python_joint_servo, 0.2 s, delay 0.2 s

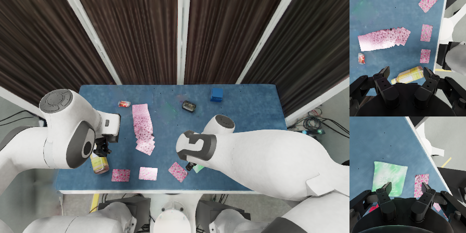R joints 10 4 16 -162 39 149 73, 259 -83 47, -29 24 -93, -72 58 38, 73. L joints 2 -41 0 -167 0 126 43, 301 259 231, 0 0 -100, -100 -6 0, 82. Camera 134 -12 888, 39 3 -92, 5 -100 -1
right.servo_j([0.181, 0.063, 0.272, -2.823, 0.684, 2.603, 1.265])
right.gripper.move(0.073)
left.servo_j([0.033, -0.717, -0.005, -2.916, -0.005, 2.197, 0.751])
left.gripper.move(0.082)

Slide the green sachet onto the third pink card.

right.servo_j([0.162, 0.035, 0.246, -2.815, 0.634, 2.567, 1.287])
